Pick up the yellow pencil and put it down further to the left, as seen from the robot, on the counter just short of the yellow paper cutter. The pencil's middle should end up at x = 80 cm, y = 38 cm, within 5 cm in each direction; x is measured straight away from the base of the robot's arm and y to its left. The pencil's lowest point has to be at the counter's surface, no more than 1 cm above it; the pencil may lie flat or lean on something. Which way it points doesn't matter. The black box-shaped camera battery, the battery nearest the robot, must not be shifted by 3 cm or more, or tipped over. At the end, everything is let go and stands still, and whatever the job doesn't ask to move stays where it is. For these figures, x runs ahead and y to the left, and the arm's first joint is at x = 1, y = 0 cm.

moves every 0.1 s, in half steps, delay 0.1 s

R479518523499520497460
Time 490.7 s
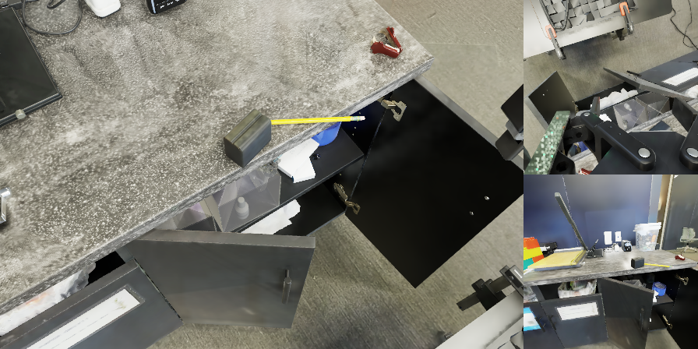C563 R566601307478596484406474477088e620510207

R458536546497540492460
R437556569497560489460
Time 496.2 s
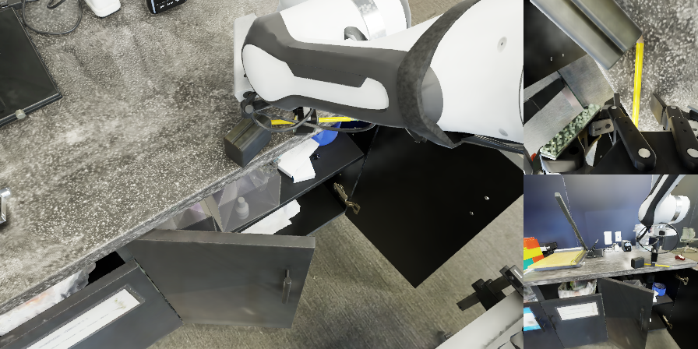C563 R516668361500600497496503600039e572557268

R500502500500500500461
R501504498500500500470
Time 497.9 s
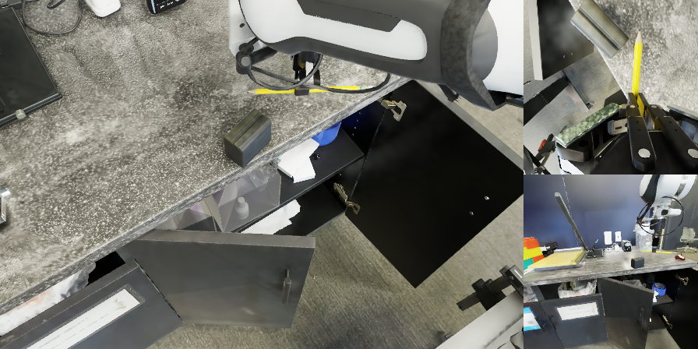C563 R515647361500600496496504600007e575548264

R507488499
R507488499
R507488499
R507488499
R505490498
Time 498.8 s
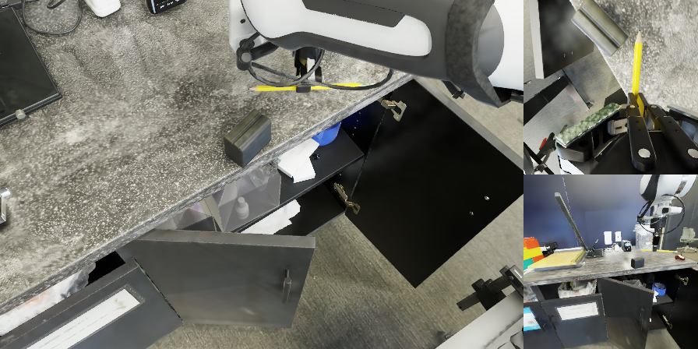C563 R516645361500600497496503600007e575547264

R502504496
R501504498
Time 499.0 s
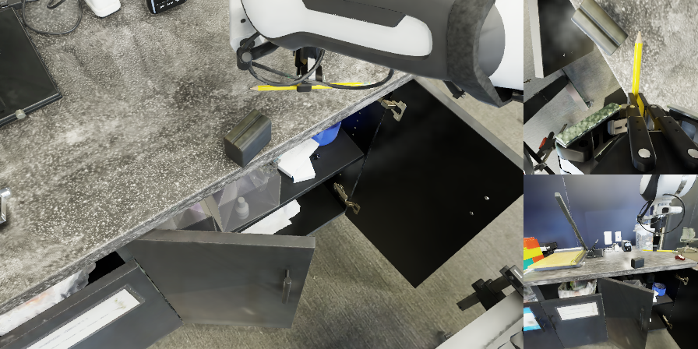C563 R516645361501600497496503600007e575547264

hold
hold
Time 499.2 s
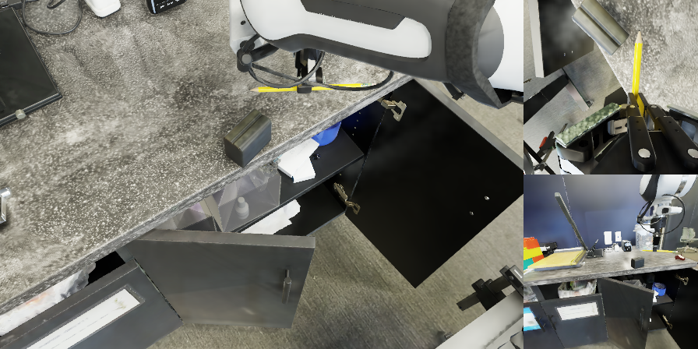C563 R516646361501600497496503600007e575547264

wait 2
R468494488504494502493
R438490477505488503493
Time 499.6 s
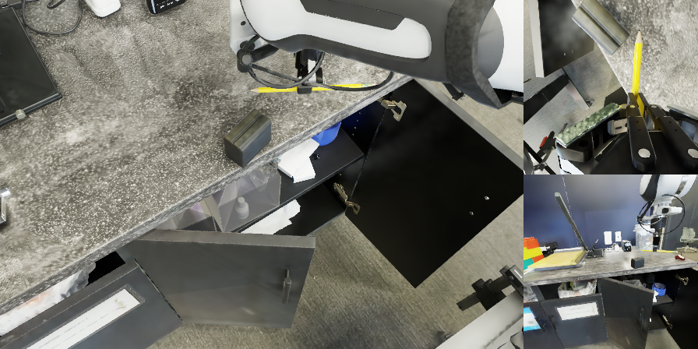C563 R515645360501600497495503600007e574547263

R394488461513476505493
R363488452519468507493
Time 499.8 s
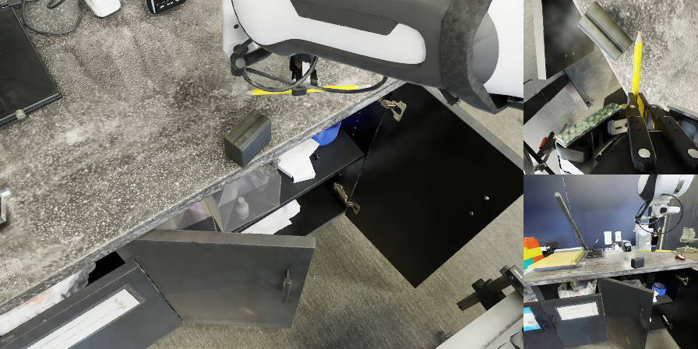C563 R510644358500600498492502600007e573547262

R345492447521460511493
R344498444523458512493
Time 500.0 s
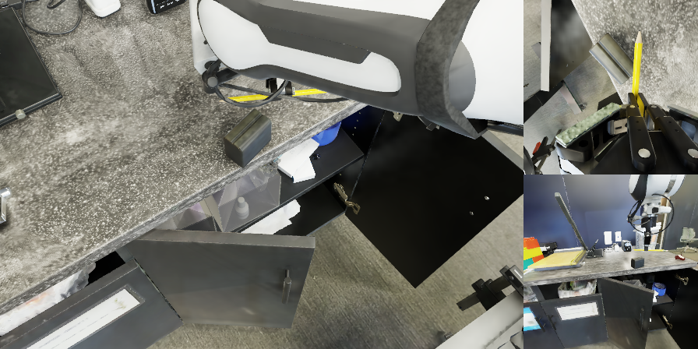C563 R498643354498600504483496598007e570547259

R349504449523456512493
R354510451523454512493
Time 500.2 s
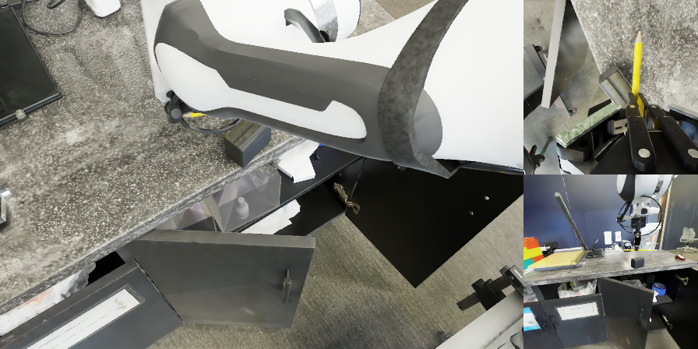C563 R486643348495599509473490596007e567547256

R354518456523454512493
R350528459525454513493
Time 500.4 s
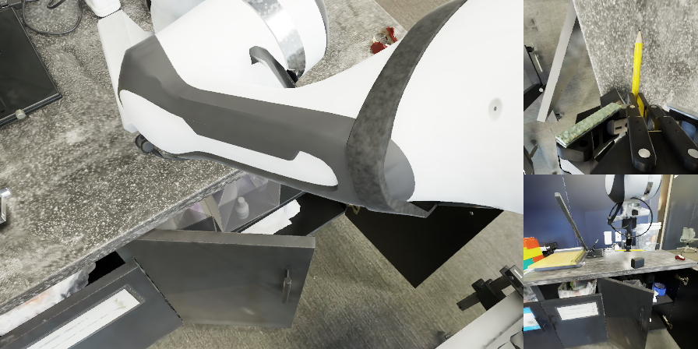C563 R475642343491599514463484592007e564547253

R348542462526454511493
R345552465526454511493
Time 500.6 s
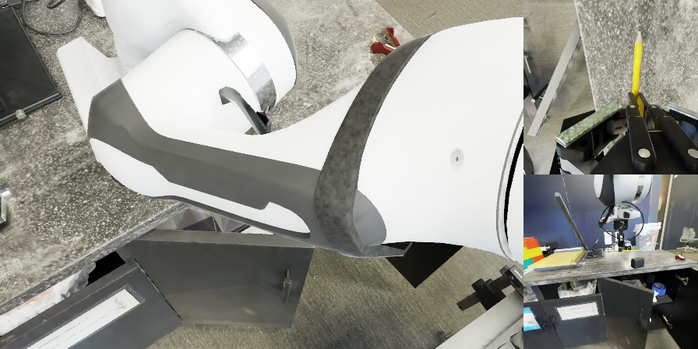C563 R462645337486597520452476584007e560550251

R351564470524456510493
R355572477523456512493
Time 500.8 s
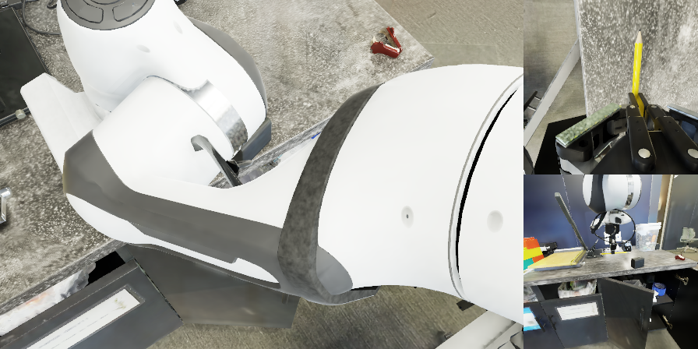C563 R455647333483596522445472579007e557553250

R375580489520466510493
R393586499514474507493
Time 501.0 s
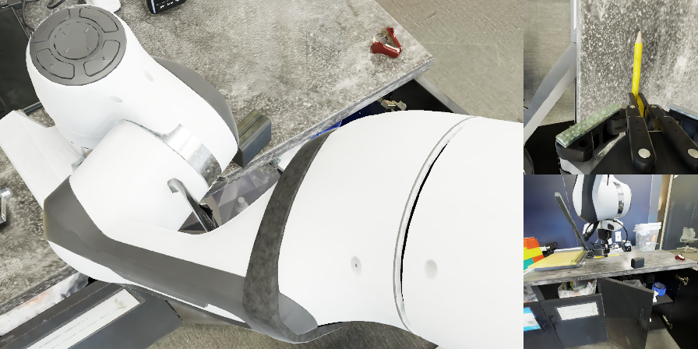C563 R446653330478594525439467572007e554558249

R418582510511484506493
R435576516506490505493
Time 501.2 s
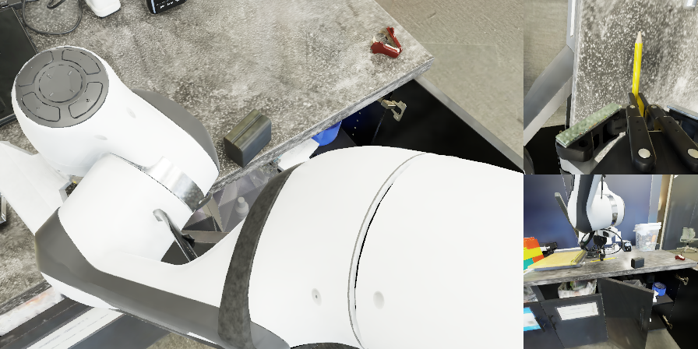C563 R441659328477594526436466569007e551564249

R453560521506494505493
R464546522504496505493
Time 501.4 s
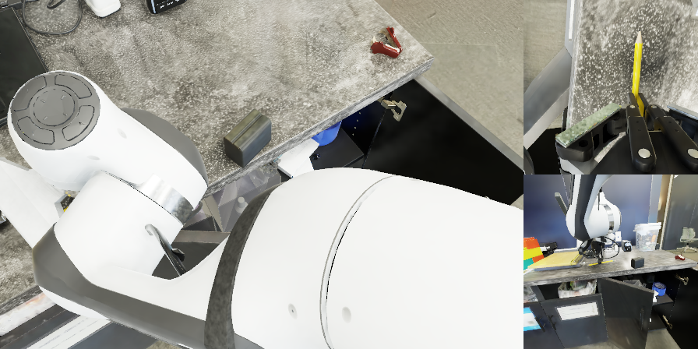C563 R438664328477594526435465568007e549569249

R471532521503496506493
R476524519503496506493
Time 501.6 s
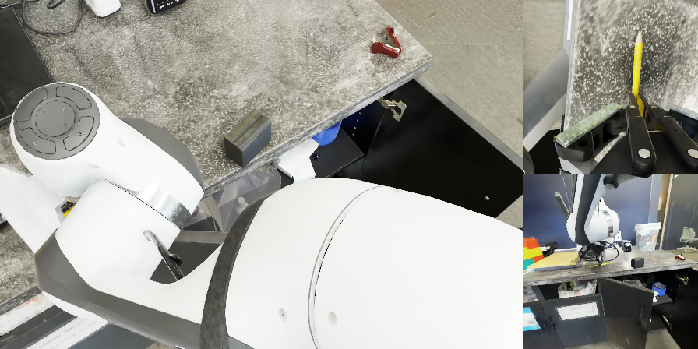C563 R437666328477594526435465568007e548572250

R479518518504496505493
R482514518503496504493
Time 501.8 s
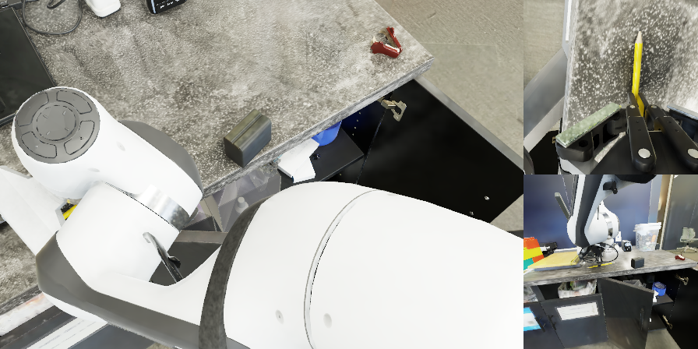C563 R437667328476593526435464568007e548573250

R485512517
R485510515
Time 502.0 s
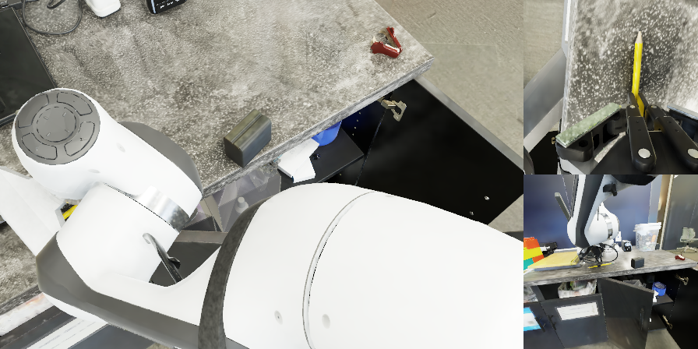C563 R436667328476593527435464567007e548573250

R487510516
R487512516
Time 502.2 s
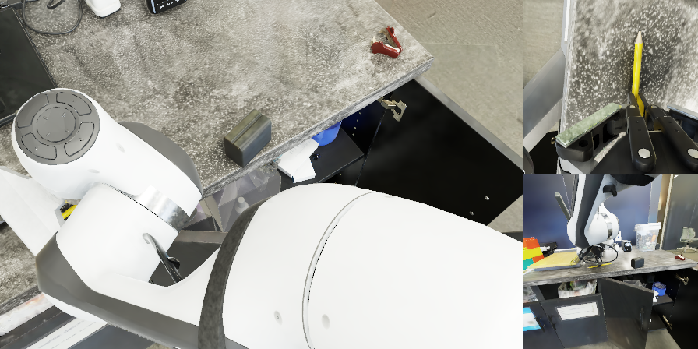C563 R436667328476593527435464567007e548574250

R488510514
R500500500500500500493
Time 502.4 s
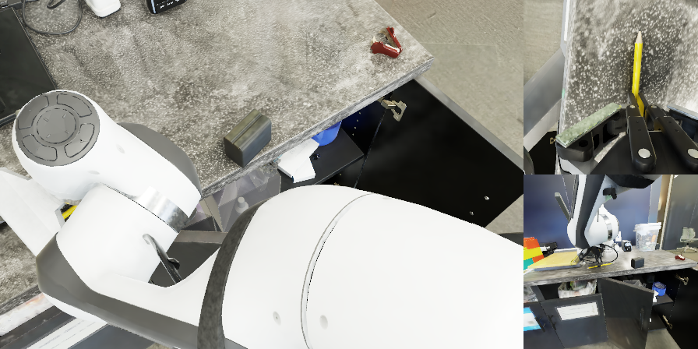C563 R436667329476593527435464567007e548574250

hold
hold
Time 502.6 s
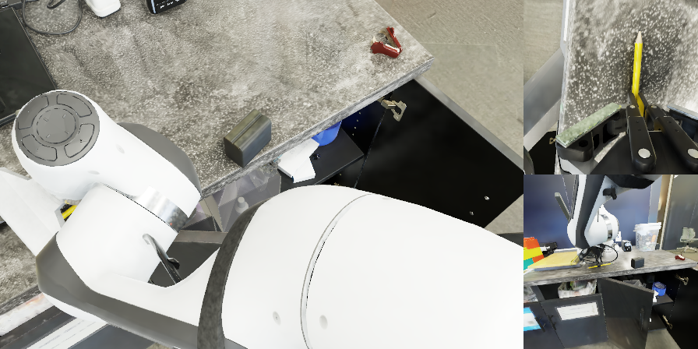C563 R436667329476593527435464567007e548575250

hold
R501500498500500500524
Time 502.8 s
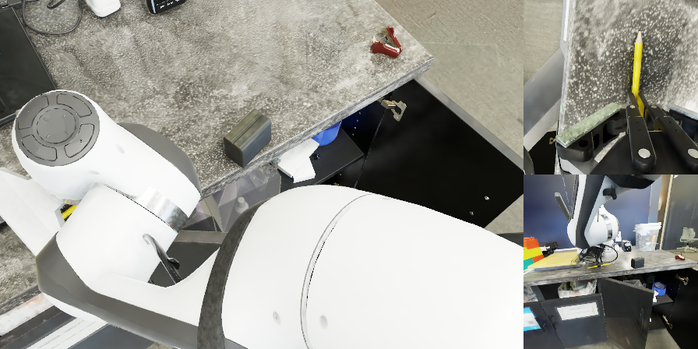C563 R436667329476593527435464567007e548575250

R501498498500500500524
R501496498500500500526
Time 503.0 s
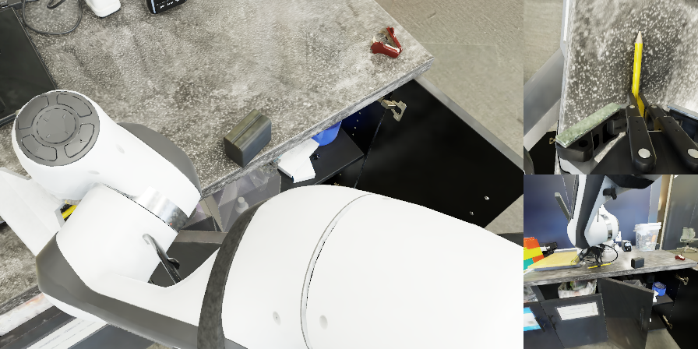C563 R436667329475593527435463566020e548575250

R504498497498500499517
R508484493498500499515
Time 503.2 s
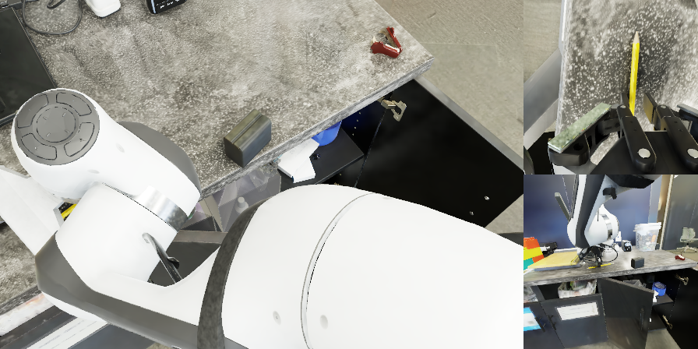C563 R435666329475593527435463566033e548574250

R512470490499500497507
R518434482499500497536
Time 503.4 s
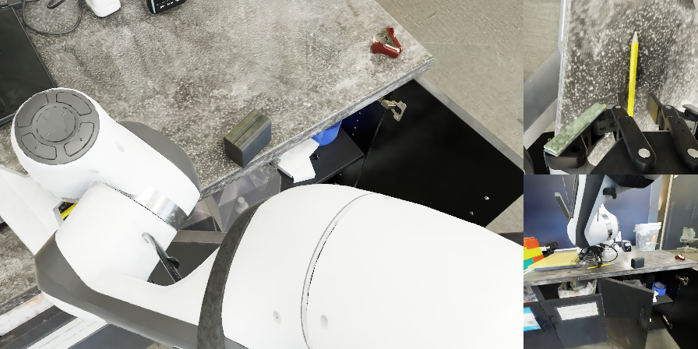C563 R435666329475593527435463566040e548574250

R527402474497500496530
R540380467497500496540
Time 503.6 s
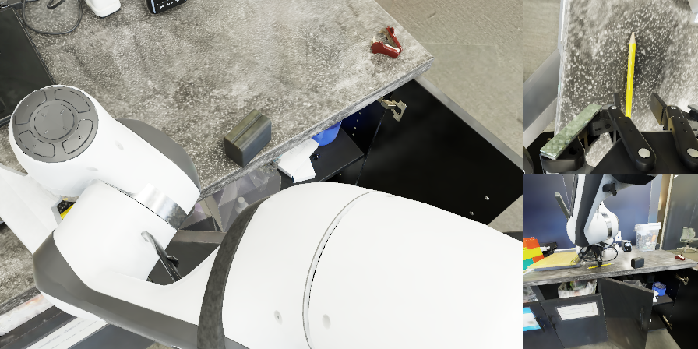C563 R435662329474592528435462566051e548571249

R551372459497500496537
R558392458497500496528
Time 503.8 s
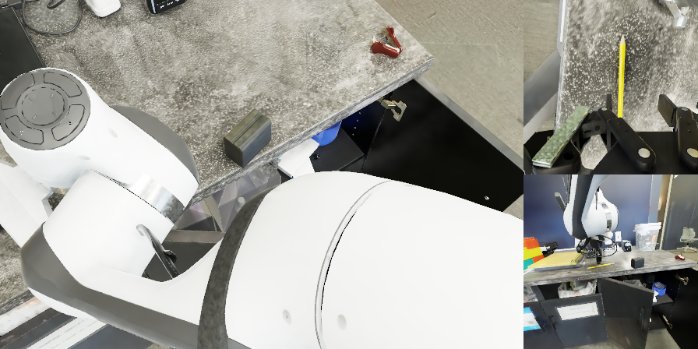C563 R436653328473592528436461566068e550564248

R561416457497500494520
R552450464497500494511
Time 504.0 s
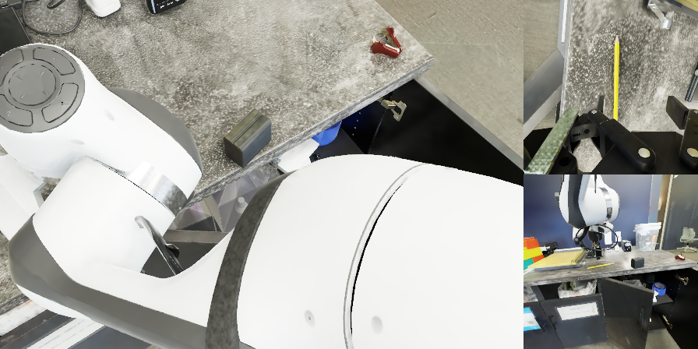C563 R438646326473592528436462566085e552558246

R542474472497500494500
R531488480
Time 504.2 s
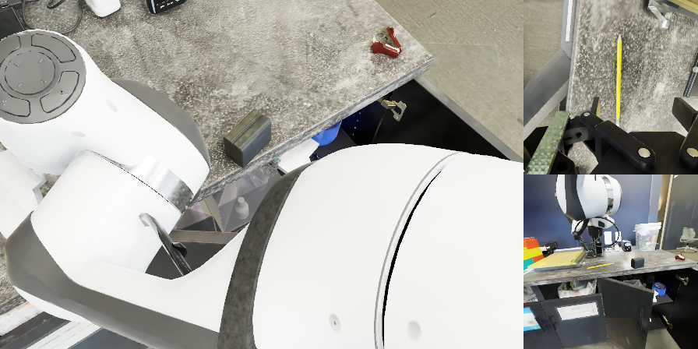C563 R440644324474593527435463567088e553554245

R523492485
R517490489
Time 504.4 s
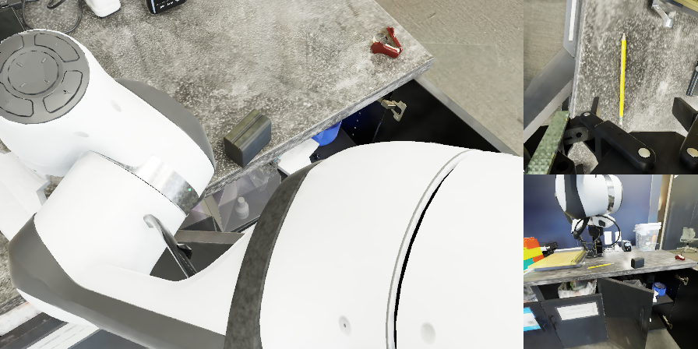C563 R441644324475593527435463567088e554553245

R514486489
R511484492
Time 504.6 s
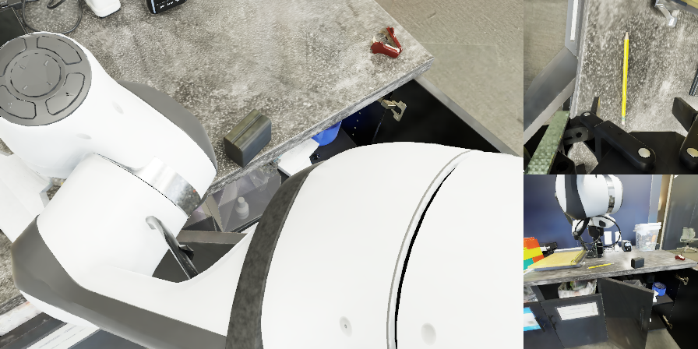C563 R442644323475593527435464567088e554552244

R508488493
R506494497
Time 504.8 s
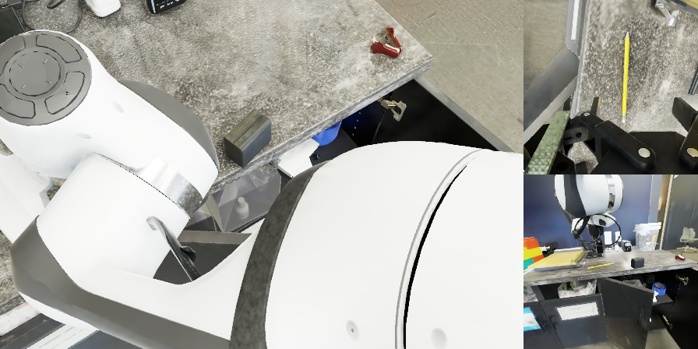C563 R443643323476593527435464567088e555550244

R504500497
hold
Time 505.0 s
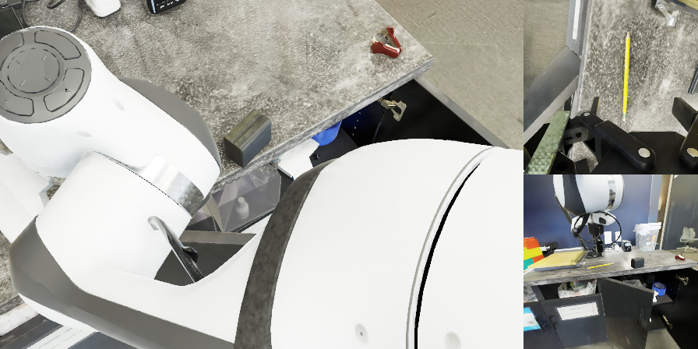C563 R444642322476593526435464567088e555550244

R497504501
R496502503
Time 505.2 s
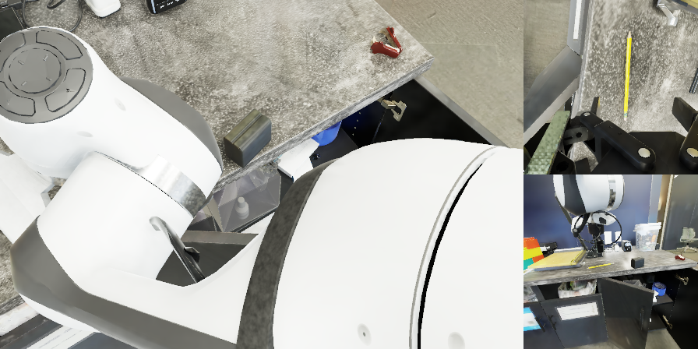C563 R444643322476594526435465567088e555550243

R496500503
R496500503
R495500502
R495500502
R495500502
R496500503
R496500503
R496500503
R496500503
R496500503
R496500503
R496502503
R496502503
R496502503
R496504503
R497504501
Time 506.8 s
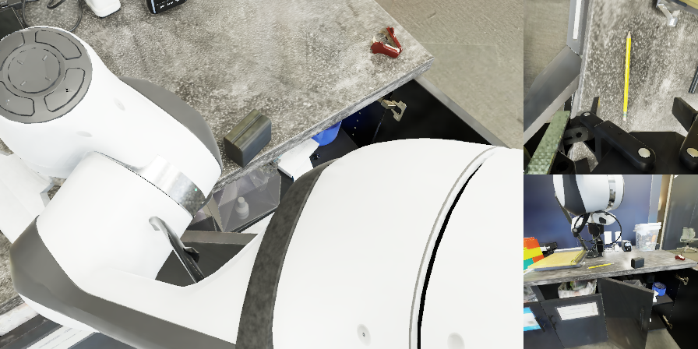C563 R443642322476593526435464567088e555550243

hold
hold
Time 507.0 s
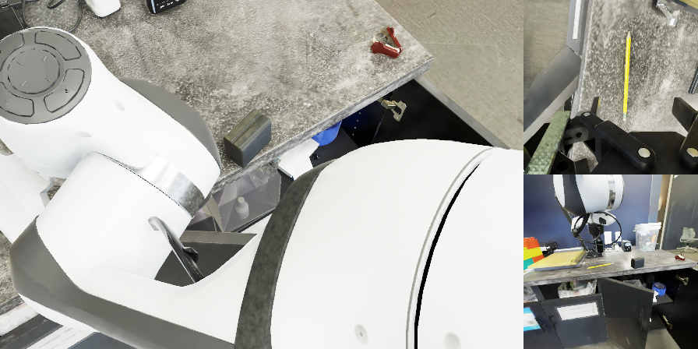C563 R443643322476593526435464567088e555550244

hold
hold
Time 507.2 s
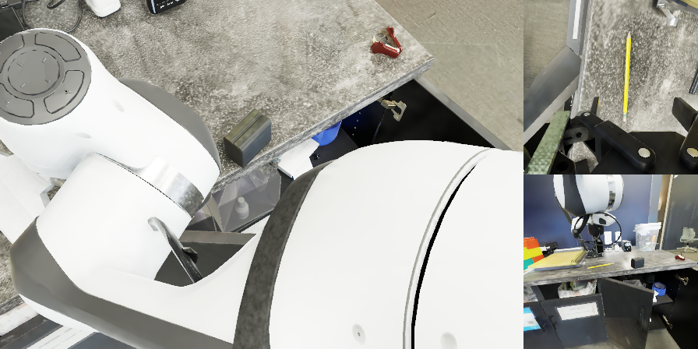C563 R443643322476593526435464567088e555550244

hold
hold
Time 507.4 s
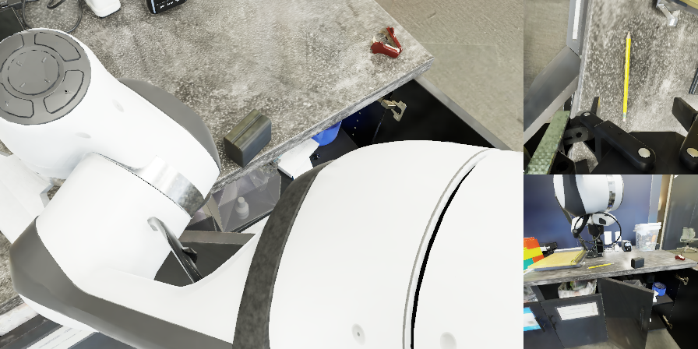C563 R443643322476593527435464567088e555550244

hold
hold
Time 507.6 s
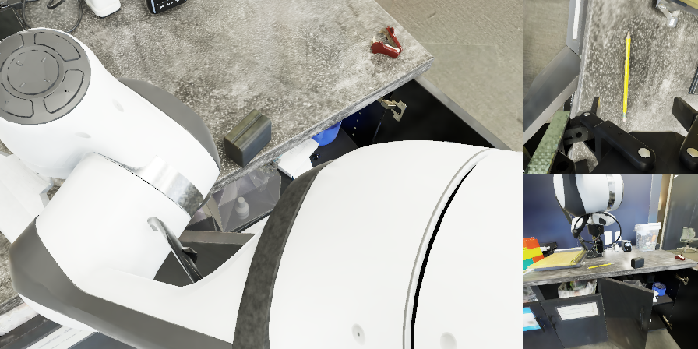C563 R443643322476593527435464567088e555550244

hold
hold
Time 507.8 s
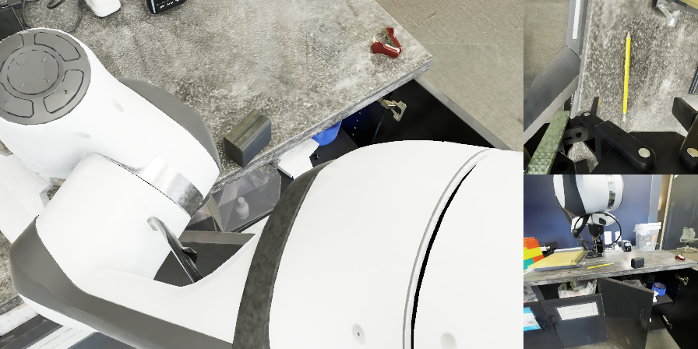C563 R443643322476593527435464567088e555550244

hold
hold
